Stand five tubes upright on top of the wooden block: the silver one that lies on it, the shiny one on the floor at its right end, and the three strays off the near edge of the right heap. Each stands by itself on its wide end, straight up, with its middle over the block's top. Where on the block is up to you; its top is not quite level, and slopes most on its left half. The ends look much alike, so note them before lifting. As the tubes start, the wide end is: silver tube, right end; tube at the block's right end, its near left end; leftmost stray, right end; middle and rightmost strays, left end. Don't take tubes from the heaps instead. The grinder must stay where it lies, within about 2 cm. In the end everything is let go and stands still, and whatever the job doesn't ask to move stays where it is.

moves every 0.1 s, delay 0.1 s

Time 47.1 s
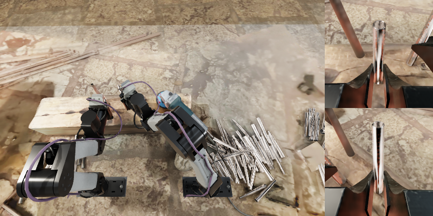C565 R446681354432517571572504569015 L429680343497523597600501503015

R501503513505505504490 L497500503503499500490
R501503513504505503490 L497500503
R501503513504505503490 L497500503
R501503513504505503490 L497500503
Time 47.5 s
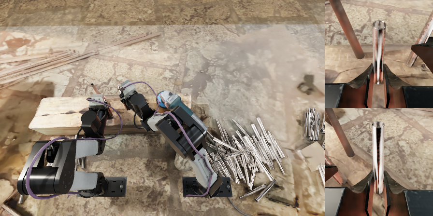C565 R445681355432517571572504569015 L429680344497522597600501503015

R502503511504505503490 L497500502
R503502507503504502490 L498500502
R503502505501503501490
R502502503
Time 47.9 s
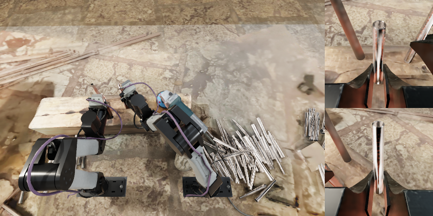C565 R445681357434511574575504566015 L429680344496521598600500503015

R502503502
R501502501
R501503500
R500502499
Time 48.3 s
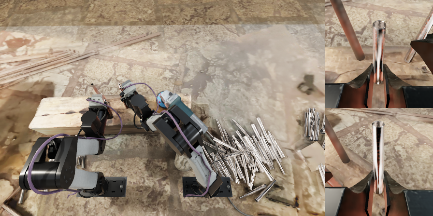C565 R445681358434511575575504566015 L429680344496520598600500503015

R500502499
R501502499
R501502500
R501502500
R500502499
R500502499
R500502499
R501502500 L500502500
R501502500 L500504500
R500502499499500499534 L500503500500500501534
R500502499499500499534 L500503499499500500534
R500501499500500500527 L500502499499500500527
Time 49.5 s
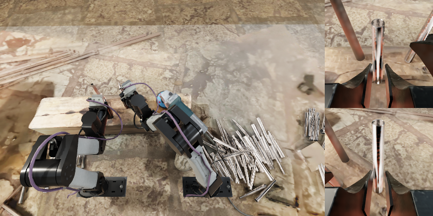C565 R446683358435514575576504565033 L429681344496520598600500504033

R498490501503499503500 L500497502
R497483502505499504500 L500496502
R497483501505499504500 L500496502
R496484501505499504500 L500496502
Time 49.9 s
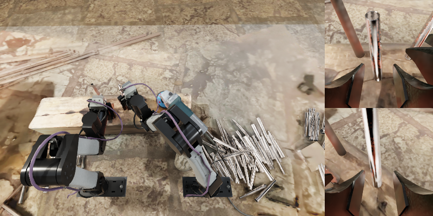C565 R446686357436518574576503565047 L429682344496522598600500503048

R507489492501500501500 L502498493500502501500
R520496482496501497500 L505501483498504501500
R530502473492502494500 L507503473496505502500
R524491480494502496500 L507500478497505502500
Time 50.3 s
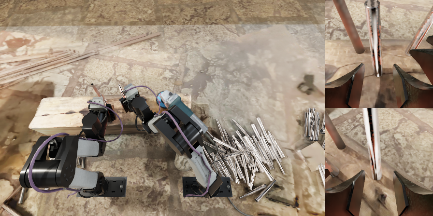C565 R451690352436523574576503565047 L429684339497525597600501503048

R525479485494503496500 L511497478497512503500
R531477488492505494500 L514498475496518504500
R541478486488507491500 L507494476496521503500
R546479486487509491500 L501492481496521502500
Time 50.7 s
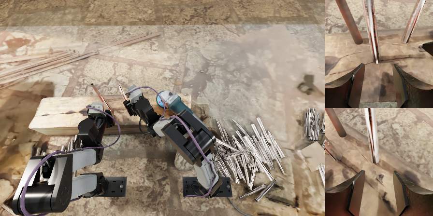C565 R458683348439529574578503563047 L429681333505526596600504494048

R549485483486509490500 L498493485494522502500
R540497483487507491500 L505496489494520501500
R541502482486507490500 L504487494496522500500
R544501480485507490500 L500483494496523499500
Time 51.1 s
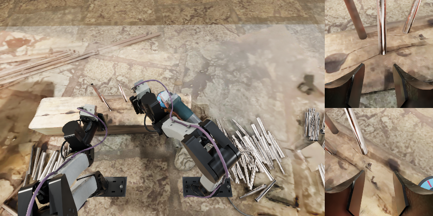C565 R469676345446538575582503558047 L425680329517532593598503481048

R550496478485508490500 L492478493496523498500
R542494481488507492500 L500480493497521499500
R540496480488506493500 L501478490498522497506
R542502478486506492500 L496475487498523496506
